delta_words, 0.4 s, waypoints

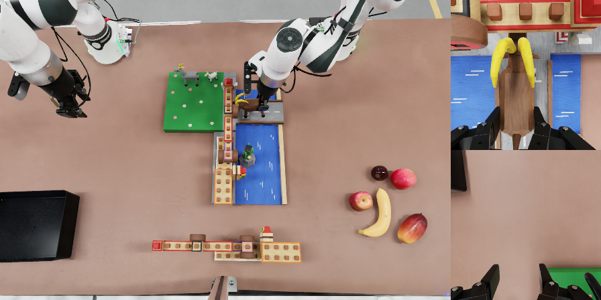R -439 715 392, 0 100 0, 1 0 100, 53. L 117 925 517, -12 99 2, 4 -2 100, 43. Camera 1047, -2 94 33, 100 2 0

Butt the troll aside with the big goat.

R right 0 open 1 L left 3 up 3 near 2 tipnear 1 ccw 1 tipright 1 close 41
